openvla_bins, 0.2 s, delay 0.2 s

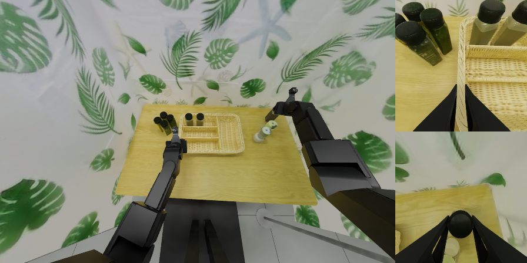R 482 -132 663, 11 -16 98, 98 15 -9, 43. L -105 54 627, -1 -27 96, 100 -1 1, 14. Base. Camera 642, 0 -50 -87

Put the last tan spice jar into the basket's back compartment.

106 112 103 133 122 115 81 128 128 128 128 128 128 18 128 128 128
